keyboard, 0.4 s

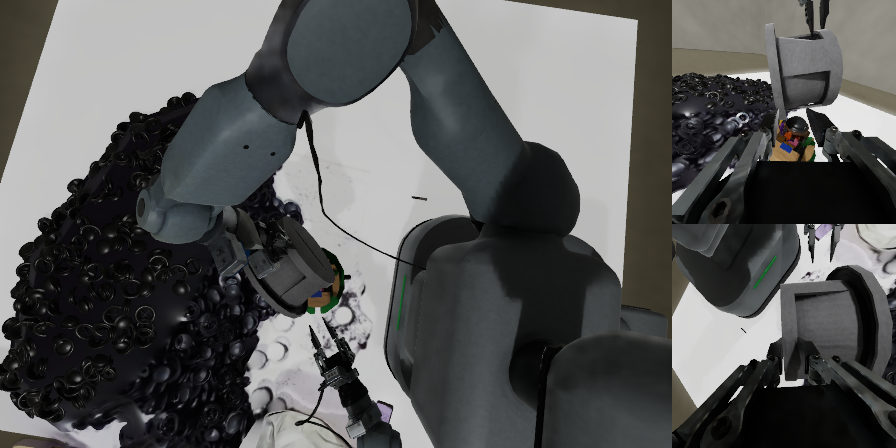R -103 724 28, 42 89 -15, -78 27 -56, 21. L -44 833 -158, -49 19 85, 84 -17 52, 38. Camera 1187, 0 99 12, 100 0 0

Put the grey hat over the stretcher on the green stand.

R> a19 f13 s22 k3 e2 j1 x21 L> x1
